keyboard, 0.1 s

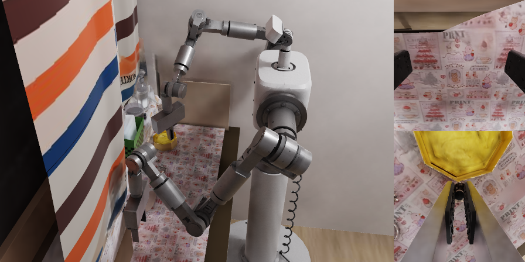R -128 1210 1722, 3 98 21, 74 -16 65, 8. L -214 1207 1119, -2 100 1, 15 -1 99, 94. Camera 1303, 0 56 83, 100 0 0

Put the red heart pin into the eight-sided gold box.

R> a4 r1 w9 i1 q6 l2 x8
